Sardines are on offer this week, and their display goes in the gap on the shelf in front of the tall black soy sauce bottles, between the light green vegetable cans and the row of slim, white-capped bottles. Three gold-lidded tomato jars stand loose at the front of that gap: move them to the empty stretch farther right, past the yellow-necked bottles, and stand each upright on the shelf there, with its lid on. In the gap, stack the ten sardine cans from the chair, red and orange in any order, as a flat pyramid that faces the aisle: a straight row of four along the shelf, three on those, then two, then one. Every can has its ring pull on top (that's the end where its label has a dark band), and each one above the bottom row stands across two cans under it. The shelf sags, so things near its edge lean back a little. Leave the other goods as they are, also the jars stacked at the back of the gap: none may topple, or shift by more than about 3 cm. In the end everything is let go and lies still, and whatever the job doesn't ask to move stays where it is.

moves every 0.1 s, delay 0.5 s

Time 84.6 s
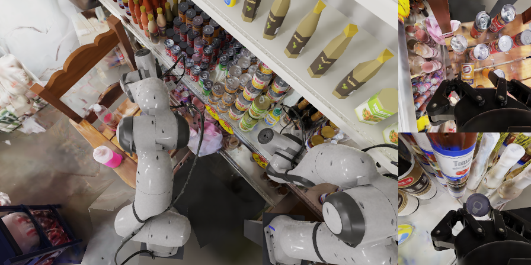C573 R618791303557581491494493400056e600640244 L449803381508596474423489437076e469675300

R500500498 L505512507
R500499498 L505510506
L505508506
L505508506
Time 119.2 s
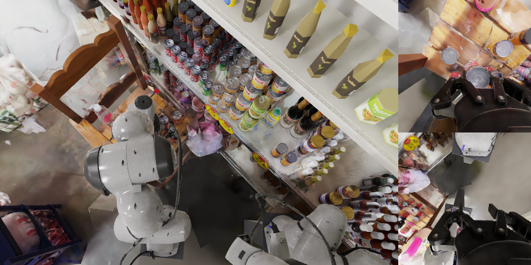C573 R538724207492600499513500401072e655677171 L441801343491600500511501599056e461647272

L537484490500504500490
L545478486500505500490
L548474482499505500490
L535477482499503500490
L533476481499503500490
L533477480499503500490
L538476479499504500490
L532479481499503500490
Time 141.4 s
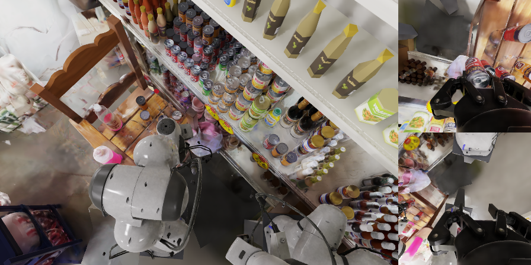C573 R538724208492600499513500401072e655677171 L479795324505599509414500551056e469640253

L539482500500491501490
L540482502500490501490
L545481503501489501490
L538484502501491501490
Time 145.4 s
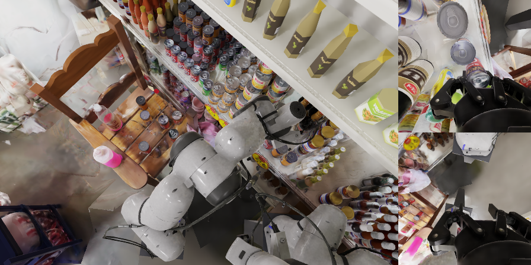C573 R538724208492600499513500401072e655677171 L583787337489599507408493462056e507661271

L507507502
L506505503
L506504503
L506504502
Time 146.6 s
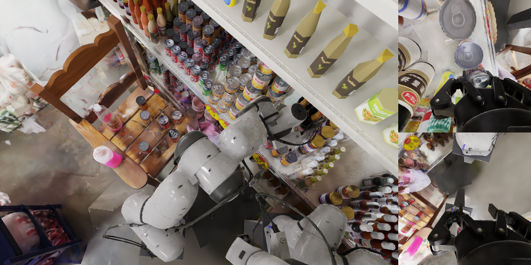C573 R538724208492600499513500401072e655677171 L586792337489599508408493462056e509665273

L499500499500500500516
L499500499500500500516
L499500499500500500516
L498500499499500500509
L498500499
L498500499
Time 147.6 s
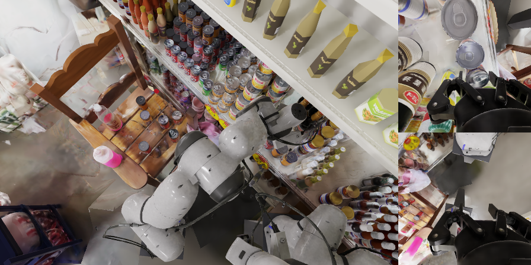C573 R538724208492600499513500401072e655677171 L586791338489599508408493462072e509665273

L499500498
L500493494
L502486491
L502471484
L501458477
L485462476500497501500
L469471476500495501500
L455483478500493501500
L447491480500492501500
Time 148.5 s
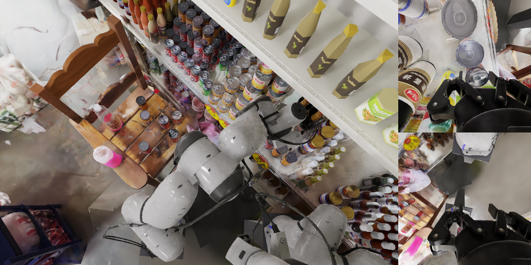C573 R538724208492600499513500401072e655677171 L586790338489599508408493462072e509664273

L444495483501491500500
L445496485501491500500
L459497487501493499500
L461496487502493499500
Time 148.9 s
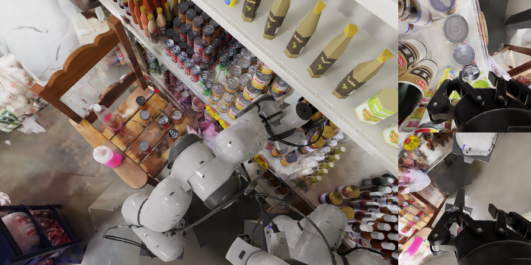C573 R538724208492600499513500401072e655677171 L583780334488599509408493461072e505658268

L460496487502493498500
L455496487502492499500
L463496490502494499500
L461495490503494499500
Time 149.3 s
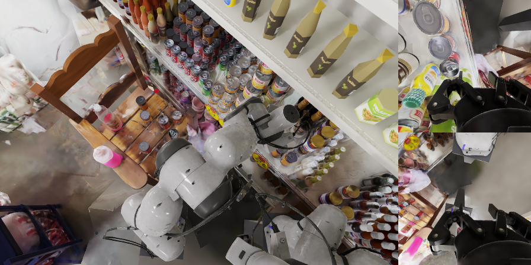C573 R538724208492600499513500401072e655677171 L568779331485598508411490455072e498651264

L460495490503493499500
L455495490504493499500
L463495493504494499500
L461495493504494499500
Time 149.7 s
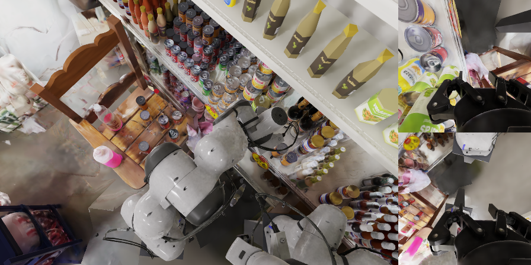C573 R538724208492600499513500401072e655677171 L555779328483598508415489449072e492647259

L459495493504494500500
L455495492504494500500
L464495494504495500500
L463496494504494500500
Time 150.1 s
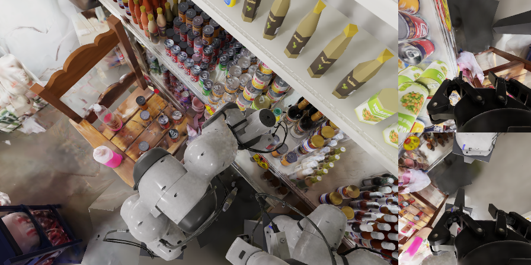C573 R538724208492600499513500401072e655677171 L545779326482598507418489444072e487644256

L460496494505493500500
L455498495505493500500
L464497496504494499500
L463498496504493499500
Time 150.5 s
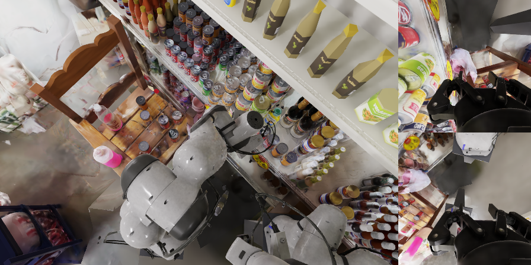C573 R538724208492600499513500401072e655677171 L532779324480598507422489439072e482641252

L462499497505492500500
L457500497505491500500
L466500498505493500500
L465501498505493500500
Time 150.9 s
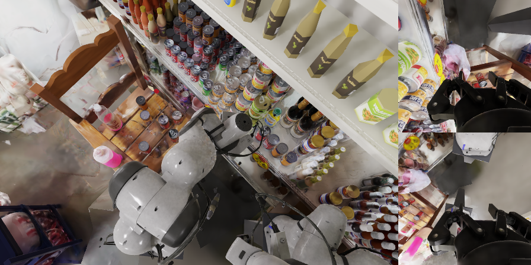C573 R538724208492600499513500401072e655677171 L520779322478597508426488434072e477639248

L463502499505492500500
L458503500505490501500
L466502500505492500500
L465503501505491500500
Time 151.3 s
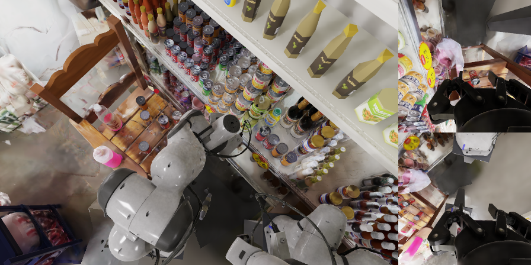C573 R538724208492600499513500401072e655677171 L507780321476597507432489427072e472638245

L464505502505490500500
L459507502505489501500
L468505503505491500500
L467506503505490500500
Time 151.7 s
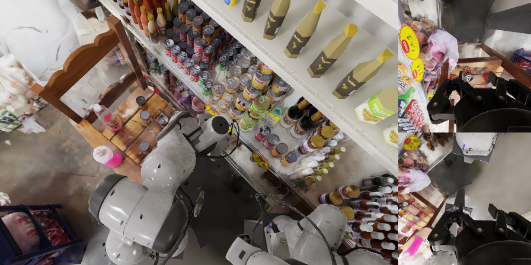C573 R538724208492600499513500401072e655677171 L495782321473596507439489421072e469637243

L465508504505489501500
L460510504505488501500
L468509504505491501500
L467511505504490501500
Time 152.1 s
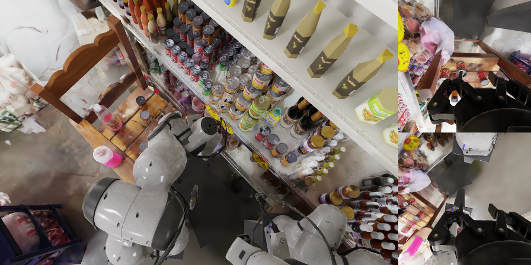C573 R538724208492600499513500401072e655677171 L485784321471595507446490416072e468637243

L465513505504489501500
L461515506505488501500
L469513506504490501500
L467514506504490501500
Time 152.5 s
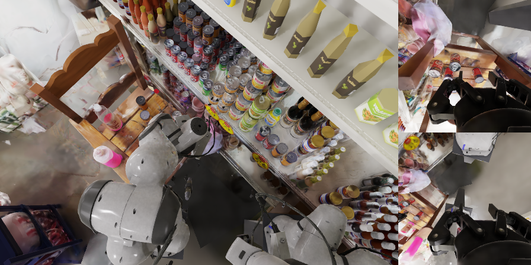C573 R538724208492600499513500401072e655677171 L473786321468594507456491411072e466637244

L465514507504489501500
L460515509505488502500
L468513509504490501500
L466515511504490501500
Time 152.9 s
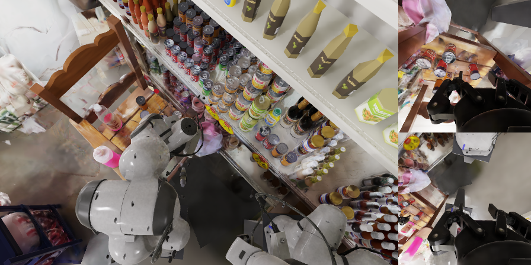C573 R538724208492600499513500401072e655677171 L462788321465593506466493406072e464638246

L465517511504490502500
L461518512504489502500
L467517511503491502500
L477521511503493501500
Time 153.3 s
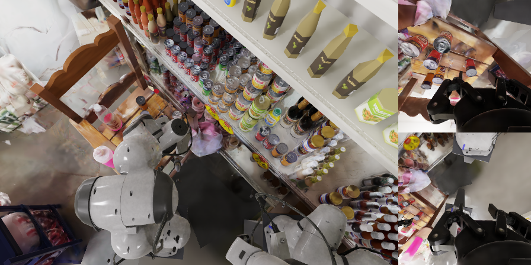C573 R538724208492600499513500401072e655677171 L451792321463593504477495403072e463639250

L486524511503496501500
L492525510502498500500
L494525510502498500500
L494522510
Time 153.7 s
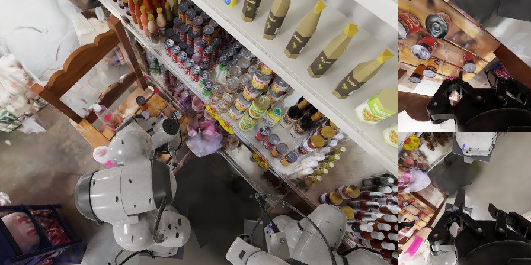C573 R538724208492600499513500401072e655677171 L440795321460592503487497401072e462640256

L494518510
L494515509
L495513509
L495513509502499500500
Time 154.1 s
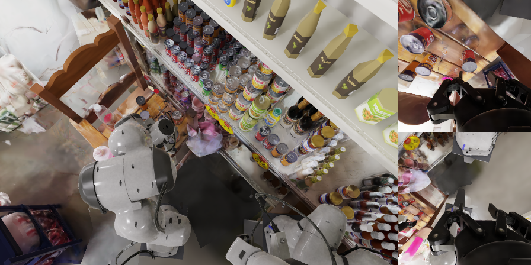C573 R538724208492600499513500401072e655677171 L436801322459591502492498400072e462643263

L496513508
L497510508
L497508508
L498505508
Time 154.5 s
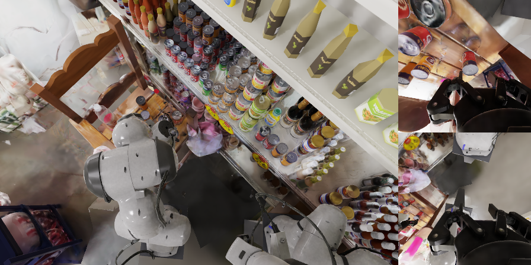C573 R538724208492600499513500401072e655677171 L434805322459591501493498400072e462646269

L498503508
L499502508
L499502508
L499502506
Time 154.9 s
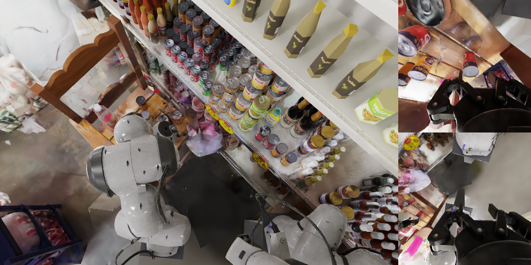C573 R538724208492600499513500401072e655677171 L434808322459591501494498400072e463647272

L499502504
L500502502
hold
hold
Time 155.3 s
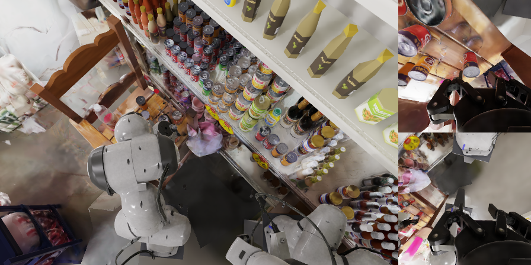C573 R538724208492600499513500401072e655677171 L433808323459591502494499400072e463648273

hold
hold
hold
L497508500
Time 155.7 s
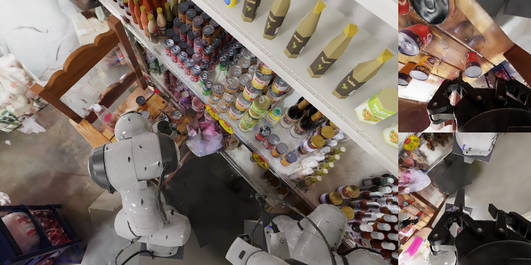C573 R538724208492600499513500401072e655677171 L433809324459591503494500400072e463649274

L493517500
L489526500
L486532501
L487532502
L488530503
L492521503e509521524
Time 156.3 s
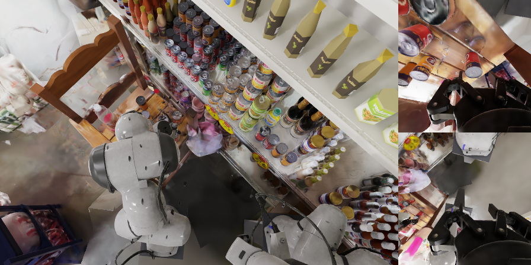C573 R538724208492600499513500401072e655677171 L433810324459591503493501400072e463650276

L496513503e508514515
L498506503
L500502503
L500500502
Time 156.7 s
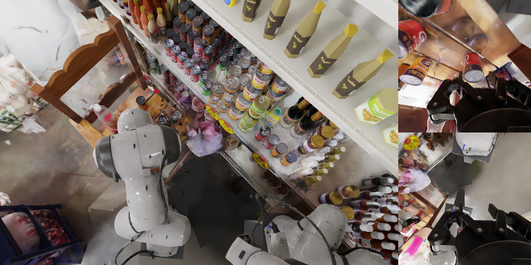C573 R538724208492600499513500401072e655677171 L429818324459591503494500400072e464655283

hold
hold
hold
hold
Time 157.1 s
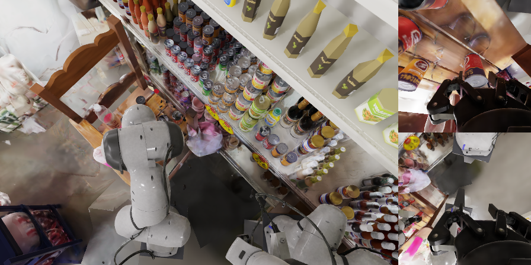C573 R538724208492600499513500401072e655677171 L428821324459591502494500400072e465659287

hold
L501500500500500500460
L500500500500500500460
L500500500500500500460
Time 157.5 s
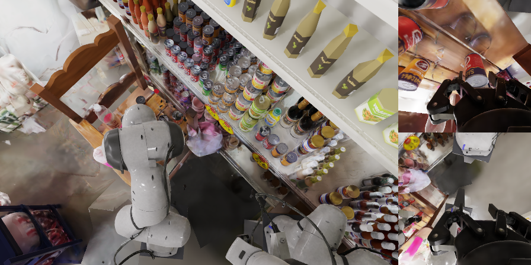C573 R538724208492600499513500401072e655677171 L428821324459591503494500400072e466659287

L500500500500500500460
L500501500500500501460
L500501500500500501460
L500501500500500501460
hold
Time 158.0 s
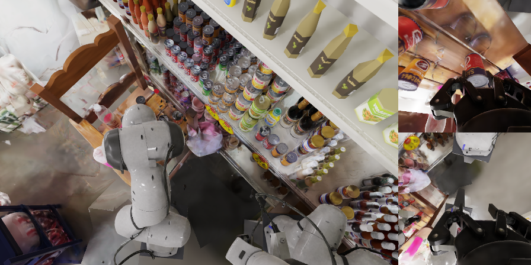C573 R538724208492600499513500401072e655677171 L428821324459591503494500400057e466659287

hold
hold
hold
L500491500
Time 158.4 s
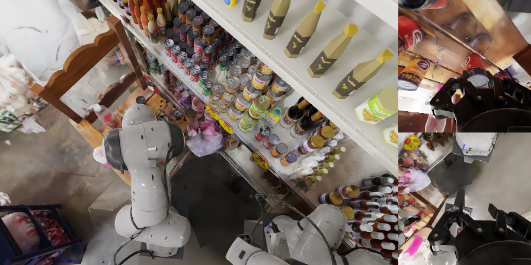C573 R538724208492600499513500401072e655677171 L428821324459591503494500400056e466659287

L500482500
L500466500
L500451499
L501454497
L502463493
L502475490
L501484489
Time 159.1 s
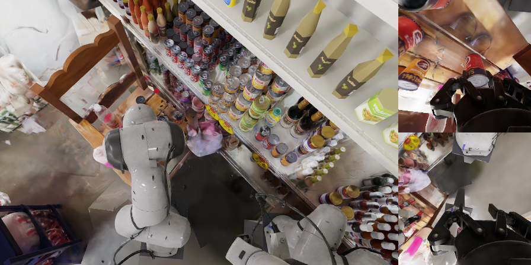C573 R538724208492600499513500401072e655677171 L428820325458591503494500400056e466658286

L500489490498500498490
L499490491
L499490494
L500491497
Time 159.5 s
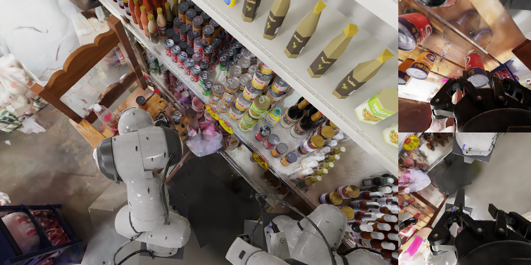C573 R538724208492600499513500401072e655677171 L428811327457590504494502400056e465652279

L501494499
L501497500
hold
L501502501
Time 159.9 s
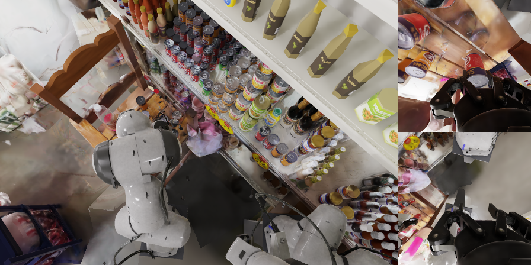C573 R538724208492600499513500401072e655677171 L428810325458591503495501400056e464651277

L500503501
L500503501
L499503501
L499503501
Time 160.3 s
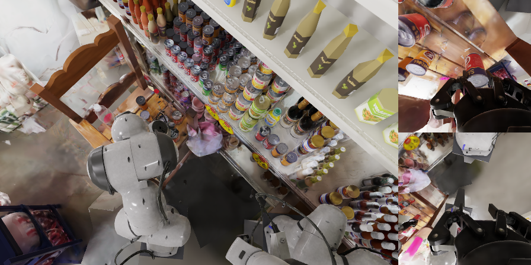C573 R538724208492600499513500401072e655677171 L428808324459591503494501400056e462648274

L499503501
L499503501
L499503502
L499502502
L499501503
L500501503
L500500503
hold
